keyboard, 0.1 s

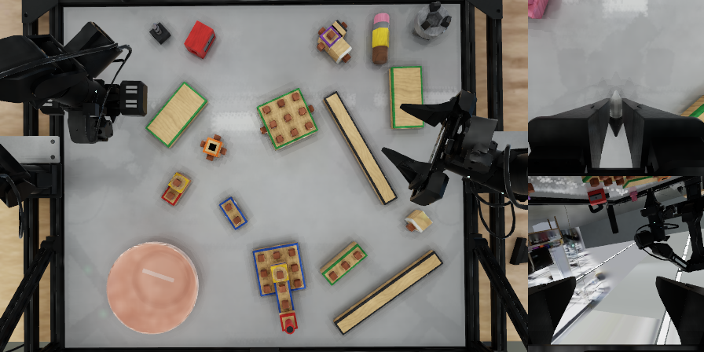R 212 543 78, -90 15 42, -44 -24 -86, 80. L -312 684 149, 0 100 1, 100 0 -2, 10. Camera 716, -1 100 1, 100 1 0

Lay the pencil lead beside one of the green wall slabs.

L> f2 x10
